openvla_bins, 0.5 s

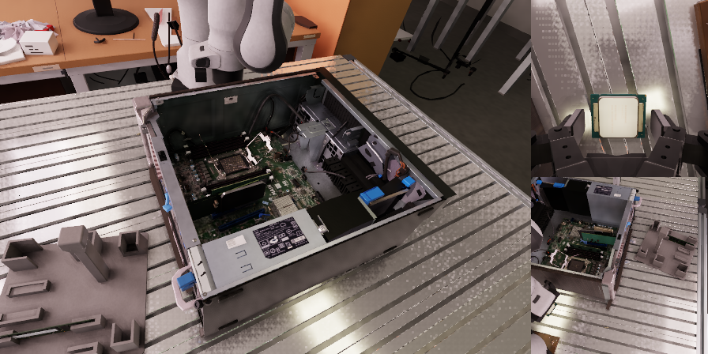R -107 -167 802, -12 65 75, -20 -76 62, 60. Camera 525, 12 -65 -75

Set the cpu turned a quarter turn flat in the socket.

129 127 128 127 128 128 61
